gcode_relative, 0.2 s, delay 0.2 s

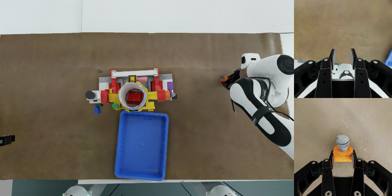R 647 -419 29, 8 8 -99, 72 -70 0, 40. L 387 480 309, 0 -1 -100, 9 -100 1, 33. Camera 459 2 858, 12 0 -99, -1 -100 0

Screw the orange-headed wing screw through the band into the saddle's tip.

T1 G91 G1 X-12.2 Y12.9 Z30.4 A0.5 B2.2 C-3.5 S0.0
T2 G91 G1 X-23.6 Y-29.2 Z33.0 A-5.1 B0.0 C0.4 S33.7
